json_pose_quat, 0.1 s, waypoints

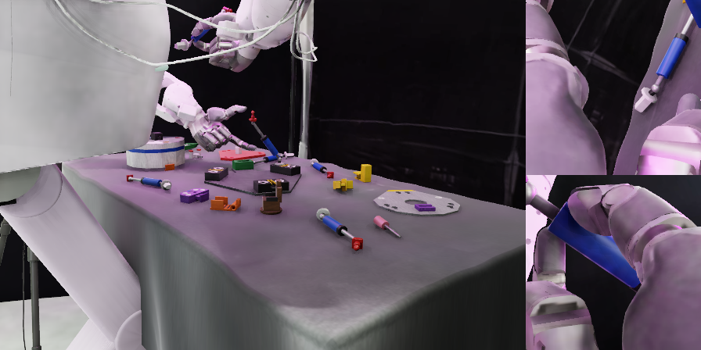R 297 52 341, -64 76 9, -43 -45 79, 13, tips -45 -87 191, -45 -108 193, -27 -78 95, -8 -80 90, 11 -87 79. L 477 130 114, 21 -97 9, 23 -4 -97, 95, tips -65 40 193, -69 156 194, -30 81 94, -8 84 90, 10 90 79. Camera -225 -891 267, 58 78 -22, 80 -60 0
{"right": {"position": [0.297, 0.052, 0.341], "rotation": [0.013, 0.425, -0.525, -0.738], "gripper": 0.013, "thumb": [-0.045, -0.087, 0.191], "index": [-0.045, -0.108, 0.193], "middle": [-0.027, -0.078, 0.095], "ring": [-0.008, -0.080, 0.090], "little": [0.011, -0.087, 0.079]}, "left": {"position": [0.477, 0.130, 0.114], "rotation": [0.156, 0.001, 0.676, -0.720], "gripper": 0.095, "thumb": [-0.065, 0.040, 0.193], "index": [-0.069, 0.156, 0.194], "middle": [-0.030, 0.081, 0.094], "ring": [-0.008, 0.084, 0.090], "little": [0.010, 0.090, 0.079]}}

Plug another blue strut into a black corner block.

{"right": {"position": [0.299, 0.030, 0.352], "rotation": [-0.020, 0.548, -0.488, -0.679], "gripper": 0.000, "thumb": [-0.046, -0.086, 0.192]}, "left": {"position": [0.477, 0.129, 0.114]}}
